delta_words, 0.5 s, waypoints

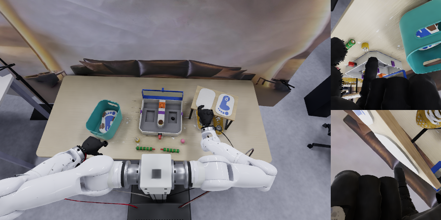R 273 1107 609, 10 74 66, -10 67 -74, 63, tips -62 -102 199, -40 -180 205, -42 -128 96, -29 -131 86, -8 -124 84. L -362 1098 347, 40 91 -12, 26 1 96, 39, tips -22 127 203, -14 172 189, -28 134 93, -16 135 89, 2 128 78. Camera 1279, 1 87 49, 100 -1 0

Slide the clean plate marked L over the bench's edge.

R right 6 down 4 away 10 tipaway 0 open 3t500500500i500500500l500500500 L right 6 away 4 close 1t500500500i500500500
